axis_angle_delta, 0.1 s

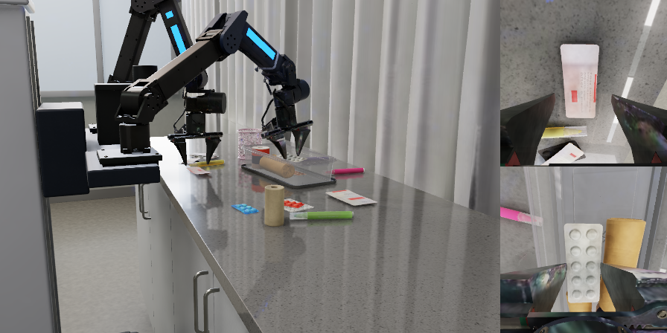R 473 -9 61, 17 2 -99, -98 -13 -17, 43. L 220 118 35, -1 0 -100, -99 -14 1, 67. Camera -118 -1252 311, 34 92 -20, 94 -35 0

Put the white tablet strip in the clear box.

right position: 0.0 0.2 -1.3; rotation: 0.35 -0.40 0.85 0.1; gripper: 2.7
left position: 0.0 0.0 0.0; rotation: -0.66 -0.74 0.13 0.1; gripper: 6.8
